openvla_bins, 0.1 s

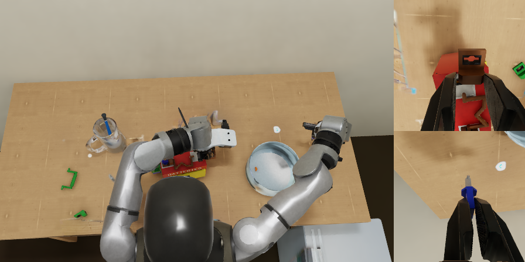R 356 10 971, 6 5 100, -98 -20 7, 6. L 32 66 958, 13 42 90, 7 90 -43, 25. Camera 1046, 1 -39 -92

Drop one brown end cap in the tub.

128 128 128 128 128 128 0 146 134 130 132 144 116 0
